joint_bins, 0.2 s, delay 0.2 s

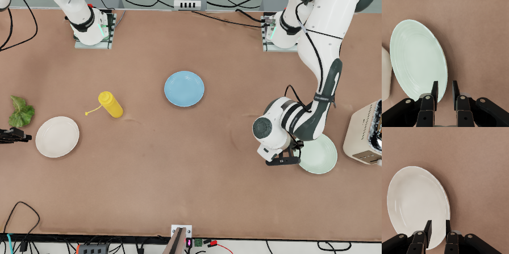R joints -23 42 -1 -86 25 108 -51, 608 -692 79, -11 48 -87, 22 -84 -49, 24. L joints -15 40 -1 -96 42 117 -42, 635 473 66, 1 60 -80, -1 -80 -60, 23. Camera 868 33 1051, -32 0 -95, -1 100 0

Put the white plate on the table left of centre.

127 128 130 128 127 128 128 69 128 128 128 128 128 128 128 68
